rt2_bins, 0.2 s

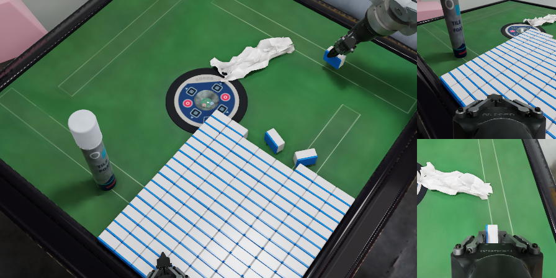R 490 -683 71, 43 0 -90, -1 -100 -1, 22. L 412 -69 41, 65 -45 -61, -57 -82 0, 0. Camera 137 76 987, 36 -36 -86, -70 -72 0

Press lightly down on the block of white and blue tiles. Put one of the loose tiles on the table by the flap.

0 128 122 122 128 127 129 229 129 128 128 128 127 128 255
